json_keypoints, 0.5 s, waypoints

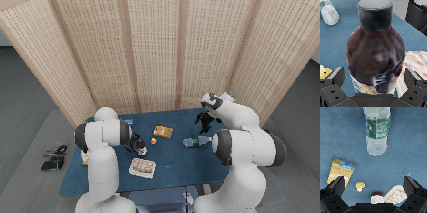R 542 -230 211, -10 49 -87, -98 -20 0, 85. L 441 192 99, -24 -83 -51, -96 28 0, 85. Camera -121 -5 1103, 70 5 -71, 4 -100 -3
{"right": {"points": [554.4, -288.4, 315.2, 593.5, -219.2, 211.2, 491.1, -240.5, 211.1]}, "left": {"points": [469.9, 290.8, 159.9, 390.4, 206.5, 98.9, 490.9, 176.9, 98.7]}}

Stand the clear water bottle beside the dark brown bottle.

{"right": {"points": [559.8, -343.4, 252.0, 598.9, -273.5, 148.4, 496.4, -295.6, 147.9]}, "left": {"points": [485.5, 345.8, 193.8, 406.0, 261.3, 133.1, 506.4, 231.8, 132.9]}}
